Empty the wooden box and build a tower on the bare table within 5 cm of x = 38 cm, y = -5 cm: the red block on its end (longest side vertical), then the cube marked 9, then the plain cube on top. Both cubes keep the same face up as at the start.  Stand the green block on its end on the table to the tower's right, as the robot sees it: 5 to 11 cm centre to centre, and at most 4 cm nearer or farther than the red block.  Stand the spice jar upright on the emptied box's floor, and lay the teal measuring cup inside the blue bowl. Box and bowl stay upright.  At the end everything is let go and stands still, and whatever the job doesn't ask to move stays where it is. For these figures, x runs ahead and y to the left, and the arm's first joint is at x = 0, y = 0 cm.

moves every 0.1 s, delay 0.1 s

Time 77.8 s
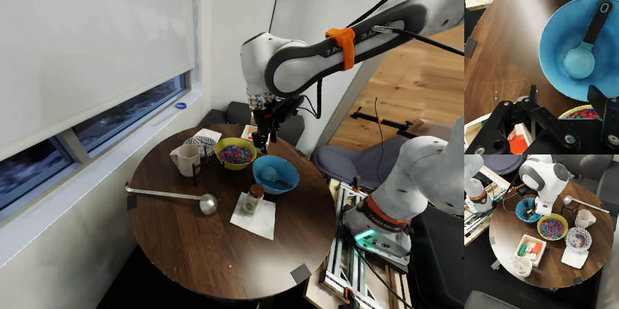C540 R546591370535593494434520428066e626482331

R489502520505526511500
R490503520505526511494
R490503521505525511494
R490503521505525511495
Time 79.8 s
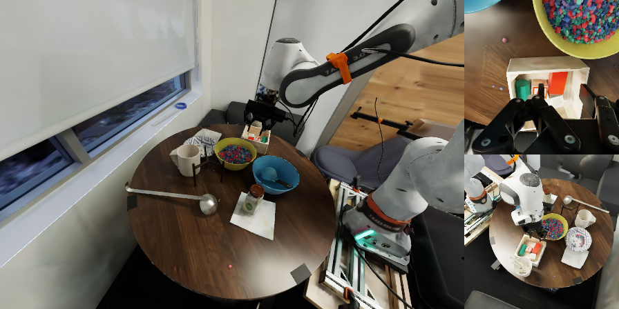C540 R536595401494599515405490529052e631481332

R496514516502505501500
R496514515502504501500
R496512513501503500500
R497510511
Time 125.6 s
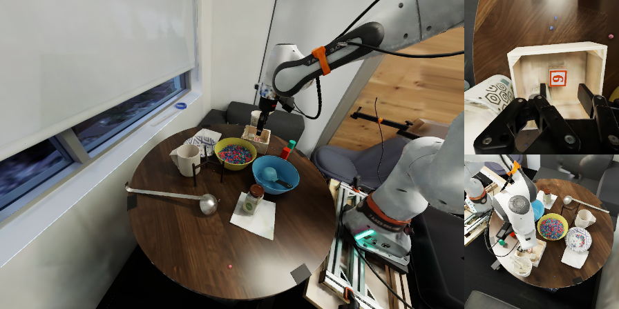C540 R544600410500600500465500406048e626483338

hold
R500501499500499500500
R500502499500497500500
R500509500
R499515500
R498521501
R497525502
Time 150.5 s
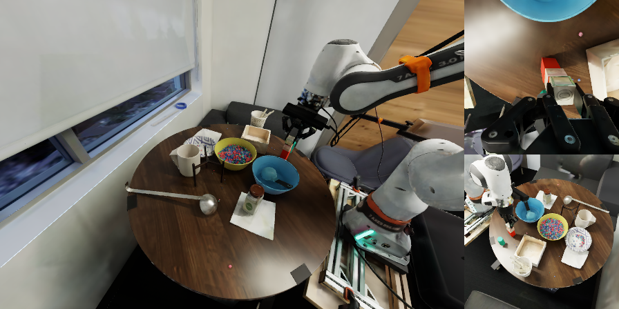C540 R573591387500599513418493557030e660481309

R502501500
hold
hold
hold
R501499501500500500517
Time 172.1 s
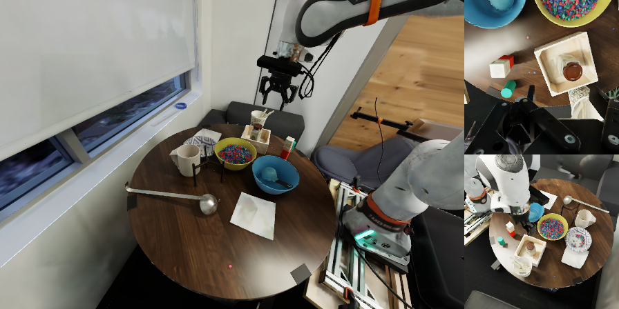C540 R549566404500600500420500560075e639479327

hold
hold
hold
hold
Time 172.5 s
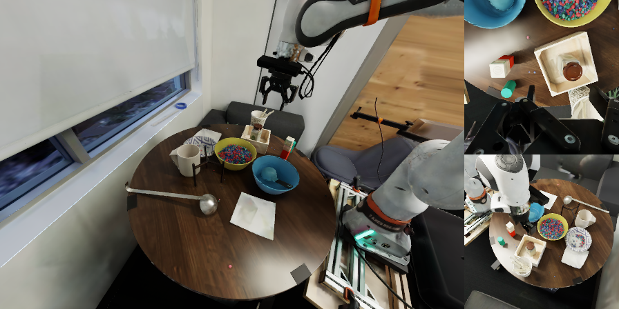C540 R549566404500600500420500560075e639479327

done
